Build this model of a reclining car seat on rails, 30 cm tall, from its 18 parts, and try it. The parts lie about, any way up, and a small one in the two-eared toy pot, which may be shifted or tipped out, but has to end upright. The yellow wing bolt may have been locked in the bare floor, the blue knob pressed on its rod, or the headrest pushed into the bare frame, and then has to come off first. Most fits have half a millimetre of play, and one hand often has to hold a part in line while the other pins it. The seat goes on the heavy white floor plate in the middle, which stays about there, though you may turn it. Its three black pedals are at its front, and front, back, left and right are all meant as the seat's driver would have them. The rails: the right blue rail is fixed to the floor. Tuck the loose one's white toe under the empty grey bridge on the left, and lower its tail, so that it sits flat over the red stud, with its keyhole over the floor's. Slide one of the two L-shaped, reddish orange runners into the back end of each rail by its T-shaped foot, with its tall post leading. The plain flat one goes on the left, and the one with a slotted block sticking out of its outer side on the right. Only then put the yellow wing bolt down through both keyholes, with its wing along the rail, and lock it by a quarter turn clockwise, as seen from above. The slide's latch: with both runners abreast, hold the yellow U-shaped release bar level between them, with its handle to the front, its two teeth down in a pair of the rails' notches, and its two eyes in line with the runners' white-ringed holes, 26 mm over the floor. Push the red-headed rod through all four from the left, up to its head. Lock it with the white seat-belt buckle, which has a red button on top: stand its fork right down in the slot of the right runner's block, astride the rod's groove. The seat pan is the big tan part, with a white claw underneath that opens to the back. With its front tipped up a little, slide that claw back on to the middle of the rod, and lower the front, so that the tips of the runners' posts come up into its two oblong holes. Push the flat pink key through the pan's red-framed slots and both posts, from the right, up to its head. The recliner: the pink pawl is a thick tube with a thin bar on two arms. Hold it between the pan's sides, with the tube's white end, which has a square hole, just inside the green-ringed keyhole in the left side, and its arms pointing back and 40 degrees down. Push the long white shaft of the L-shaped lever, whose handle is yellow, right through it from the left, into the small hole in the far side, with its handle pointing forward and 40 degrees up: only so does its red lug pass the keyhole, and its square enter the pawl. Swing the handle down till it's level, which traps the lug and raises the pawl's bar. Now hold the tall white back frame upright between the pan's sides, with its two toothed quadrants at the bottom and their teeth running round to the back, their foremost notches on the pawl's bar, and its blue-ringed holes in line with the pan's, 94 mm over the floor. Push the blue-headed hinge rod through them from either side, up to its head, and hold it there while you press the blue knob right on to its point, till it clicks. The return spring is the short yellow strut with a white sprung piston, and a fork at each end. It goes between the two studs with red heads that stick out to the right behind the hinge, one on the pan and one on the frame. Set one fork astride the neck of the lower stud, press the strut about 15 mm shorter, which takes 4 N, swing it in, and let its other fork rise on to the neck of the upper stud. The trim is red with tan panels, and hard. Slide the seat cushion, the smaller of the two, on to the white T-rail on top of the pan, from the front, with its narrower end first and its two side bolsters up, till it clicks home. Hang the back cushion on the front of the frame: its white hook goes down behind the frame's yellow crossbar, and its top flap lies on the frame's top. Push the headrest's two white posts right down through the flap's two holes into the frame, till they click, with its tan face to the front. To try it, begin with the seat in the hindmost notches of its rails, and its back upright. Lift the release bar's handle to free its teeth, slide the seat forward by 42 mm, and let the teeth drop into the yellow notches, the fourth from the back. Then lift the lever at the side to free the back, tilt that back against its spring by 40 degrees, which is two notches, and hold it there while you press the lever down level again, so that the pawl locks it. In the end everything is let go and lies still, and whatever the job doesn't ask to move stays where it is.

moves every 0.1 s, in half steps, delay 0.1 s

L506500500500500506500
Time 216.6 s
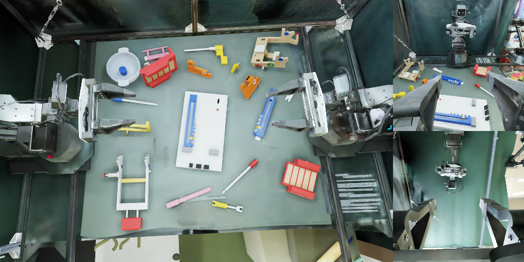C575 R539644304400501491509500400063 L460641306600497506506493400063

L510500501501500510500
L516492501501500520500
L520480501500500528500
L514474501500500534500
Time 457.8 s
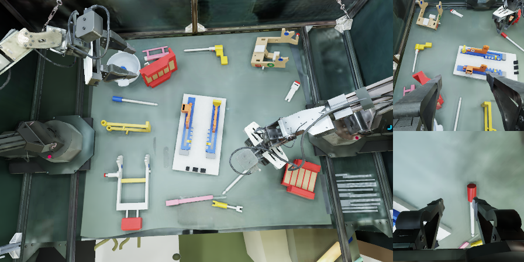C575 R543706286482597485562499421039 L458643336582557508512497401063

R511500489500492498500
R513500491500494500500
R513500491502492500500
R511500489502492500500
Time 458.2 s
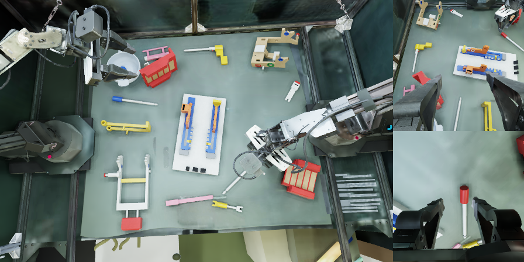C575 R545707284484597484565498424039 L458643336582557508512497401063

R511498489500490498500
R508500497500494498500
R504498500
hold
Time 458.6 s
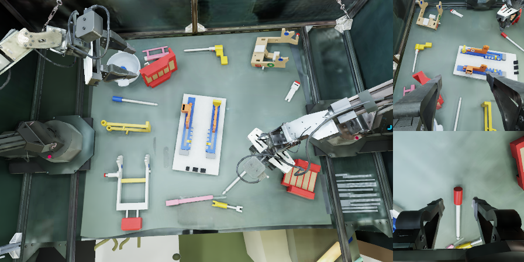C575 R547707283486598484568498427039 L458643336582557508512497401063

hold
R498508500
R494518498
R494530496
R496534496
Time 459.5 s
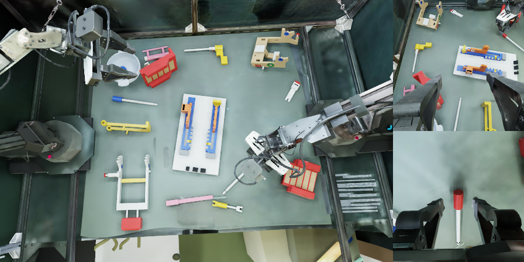C575 R545713282485597484568498426039 L458643336582557508512497401063

R498520498
R500520500
R502520500
R502514498
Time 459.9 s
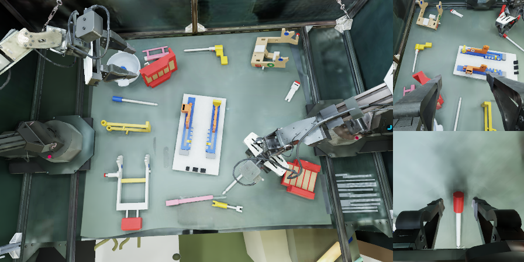C575 R545715281485597484568498427039 L458643336582557508512497401063

R502510500
R502506502
R502506502
R502506502
R502506502
R502506502
R502506502
R502504502
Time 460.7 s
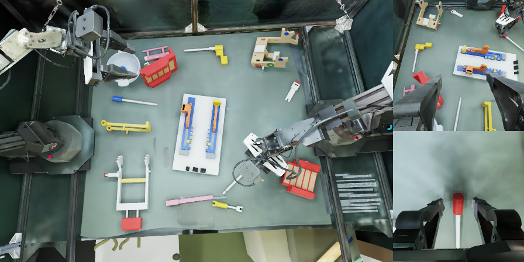C575 R545716281485598484568498427039 L458643336582557508512497401063

hold
hold
R500504502
hold
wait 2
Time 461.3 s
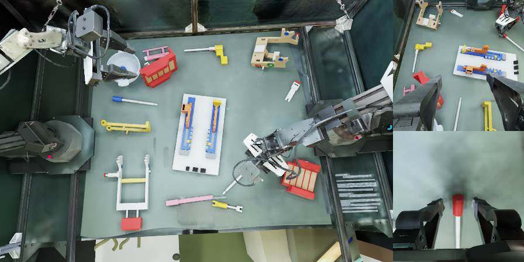C575 R545716281486598484568498427039 L458643336582557508512497401063

R500500500502500500460
R502500500502500500460
R498500500500500502475
R500502500500502500485
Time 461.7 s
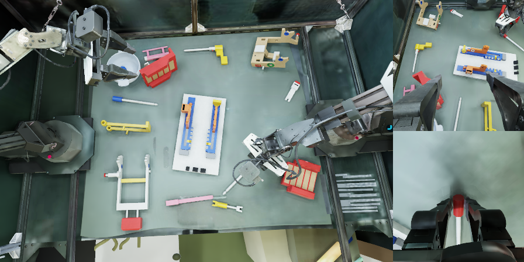C575 R545716281485598484568499427016 L458643336582557508512497401063

R502500498500502500485
R502500498500500500485
hold
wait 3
R502490500 L502506498496500502469
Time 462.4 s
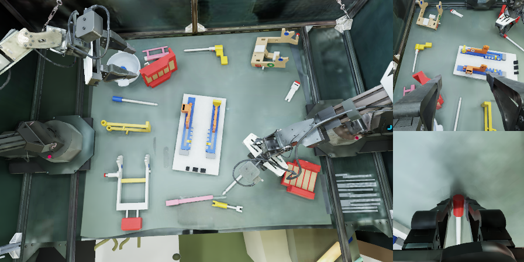C575 R545716281485598484568499427015 L458643336582557508512497401063

R500478498 L502514498490498505469
R502456504500502500490 L506530494479494511481
R497440510498506500490 L508538493473490514500
R496434526498518500490 L511542489469488516500
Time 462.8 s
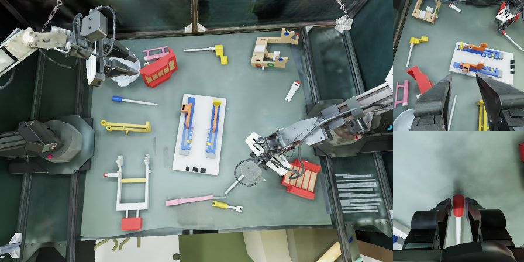C575 R547712282487598485568497427015 L459648335578562504516487402032

R497438544496528500490 L513544489469488518500
R504446558496534498490 L511544489469488518500
R510452565496540498490 L509544487469486518500
R522458565496542494490 L507546486471484520500
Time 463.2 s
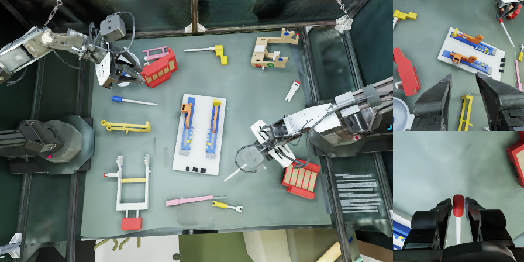C575 R549703291487598486553494415015 L460657333571571497528468409032

R530464564498542494490 L507546486473486522500
R536466562497542492490 L507544486473486522500
R538468559497540492490 L503544486475484522500
R533480556498542496490 L501542484475482522500
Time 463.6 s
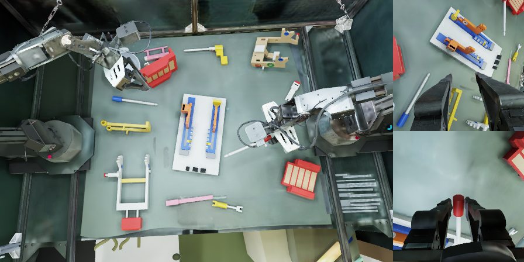C575 R555697301488598487530491405015 L461666330561579490542457420032

R527490554500542498490 L501544484476482525500
R511514555506540502490 L501544486478482525500
R496532558510540507490 L499542484478482525500
R486544557511536513490 L497542486480480527500
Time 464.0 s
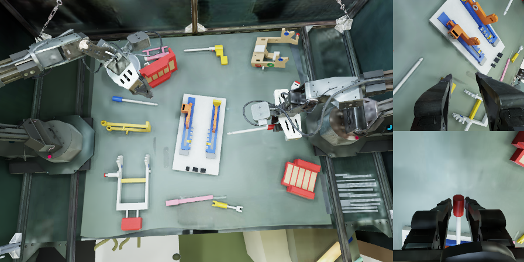C575 R558699310485599492505493400015 L461674327550585484559453434032

R484550557511534515490 L497540486482480527500
R487540543509526513490 L495540484484480527500
R490528533507520510490 L495540484484480527500
R495516520504510504490 L495540484486478527500
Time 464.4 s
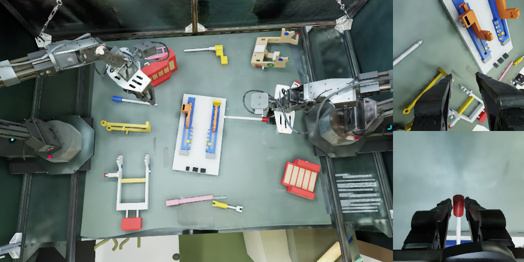C575 R556706317476597501489498401015 L460682324537591479576458450032

R495508512 L493540486486478529500
R500504508 L491540485488478529500
R500502506 L489538487490478529500
R500502506 L489536485492478530500
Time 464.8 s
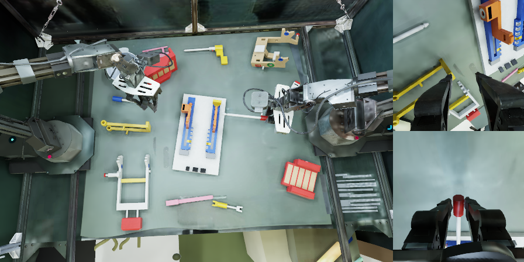C575 R556707318475597502488498401015 L459690321523594475589469467032

R500502506 L489536485494478530500
R500502506 L487536487496478530500
R500502506 L487532489498480528500
R498500506 L488522493499486520500
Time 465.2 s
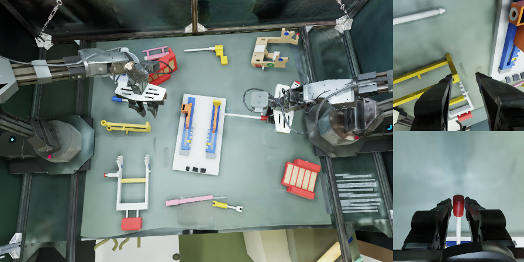C575 R556707318475597502488498401015 L457697318509596473597486483032

R498500506 L490516493501490516500
R498500506 L492514496501490514500
R498500506 L492512496501490514500
R500502506 L492510496501492514500
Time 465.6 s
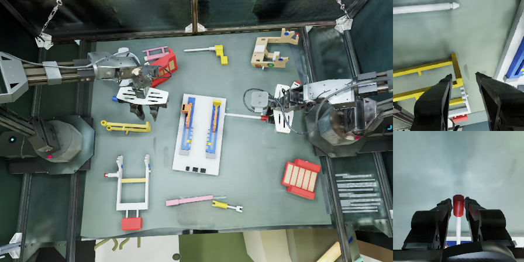C575 R556707318475597502488498401015 L456701316502596473599495490032

R498500506 L494506498501494510500
R498500506 L494508498501494510500
R498500506 L492510498503492510500
R498500506 L494504500504494506500
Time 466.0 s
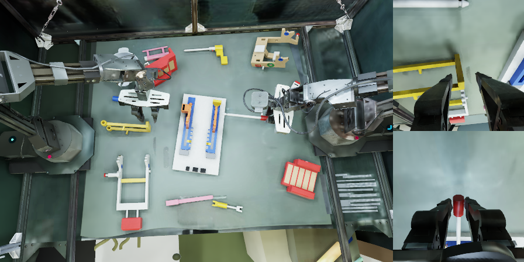C575 R556707318475597502488498401015 L455703316497596473600502495032

R498500506 L496500500
R498500506 L496498502
R498500506 L494496502
R498500506 L496496502
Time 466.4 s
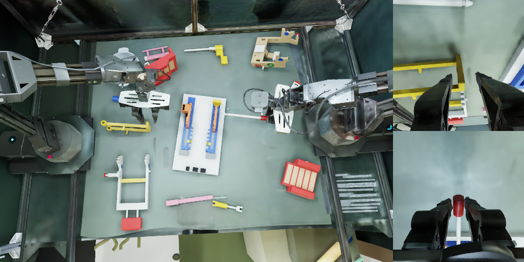C575 R556707318475597502488498401015 L455703315496596473600503496032

R498500506 L496496502
R498500506 L496496502
R498500506 L496496502
R498500506 L496496502
R498500506 L494498502
R498500506
R498500506 L496498500
R498500506 L496498500
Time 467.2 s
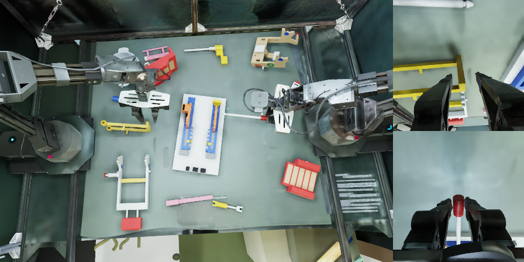C575 R556707318476597502487499401015 L455703316496596473600503496032

R498500504 L496496500
R498500504 L498498498
R498502504 L498496500
R498500504 L498496500
R498500504 L496498500
R498500504 L498498500
R498500504 L498496500
R498500504 L498496500
R496498504
R498500504 L498496500
R496498502
hold
R496498502
R496498502
hold
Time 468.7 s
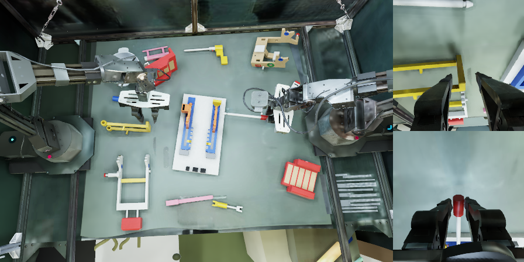C575 R556707318476597502487499401015 L455703316496596474600503496032

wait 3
L496512498
L494522494
L497530492502500500500
L499532492
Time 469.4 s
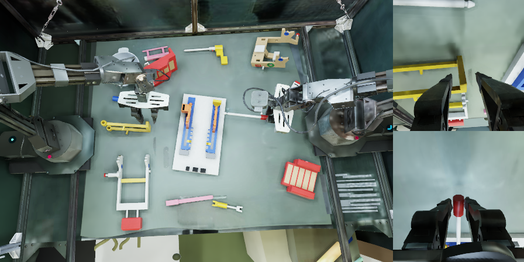C575 R556707319476597502487499401015 L455705315497597475600502496032

R496498500 L497532492
L496528494500498502500
L497526492
L498524494
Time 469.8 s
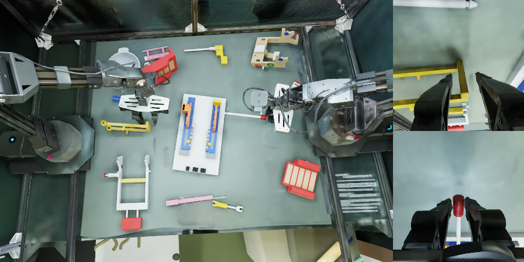C575 R556707319476597502487499401015 L455708314497597476600502497032

L496524494
L496522494
L496520494
L496516494
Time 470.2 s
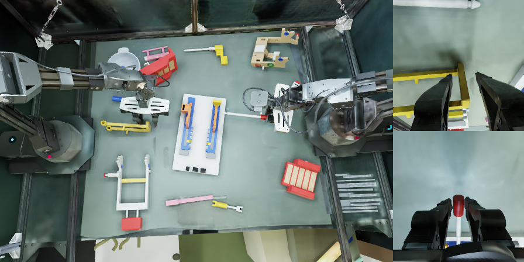C575 R556707319476597502487499401015 L454711314497597476600502497032

L498512496
L498510498
L496510498
L496510498
L496508496
L496508496
L496508496
L496508498
L498508498
L496508498
L496508498
L496508498
L496508498
L496508498
L498506498
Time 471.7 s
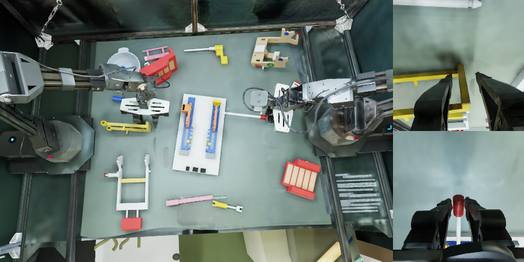C575 R556707319476597502487499401015 L454712313497597475600503497032

L498504498
hold
hold
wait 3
L500500500502500500468
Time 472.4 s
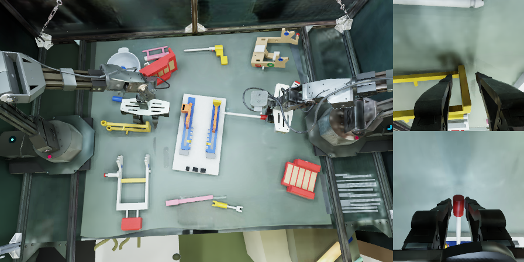C575 R556707319476597502487499401015 L454712313496597475600503497032

L500500500502500500468
L500500500500500500482
L500500500500500500491
L498500502500500502491
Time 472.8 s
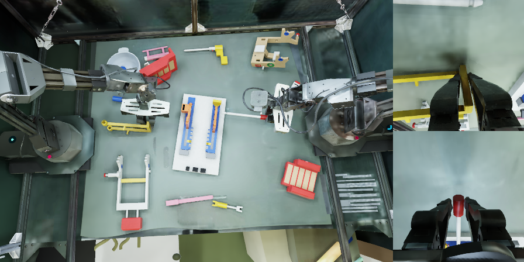C575 R556707319476597502487499401015 L454712313496597475600503497010

L500500500500498500491
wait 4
L500488500
L500476500
L502450500500500496491
L506428500
L520416507505506488491
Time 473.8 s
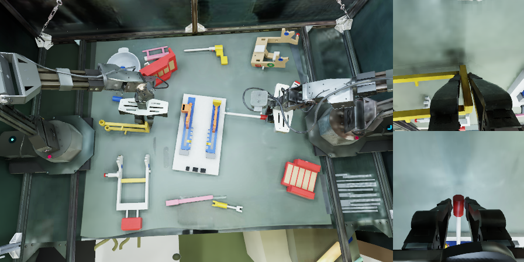C575 R556707319476597502487499401015 L453707312496597474600504497010

L531412510509512483491
L543412515516520475491
L549414515520526473491
L551410515522530469491
